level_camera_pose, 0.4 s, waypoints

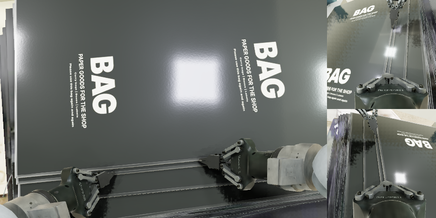R 76 920 185, -69 69 20, 2 -26 97, 0. L -100 913 157, 52 72 45, 27 36 -89, 0. Camera 935, 0 95 30, 100 0 0
R519730296431569520502474597000 L475728289552572545527536411000

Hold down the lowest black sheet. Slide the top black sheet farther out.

R519730295431569521503474597000 L475732289552572546528536411000
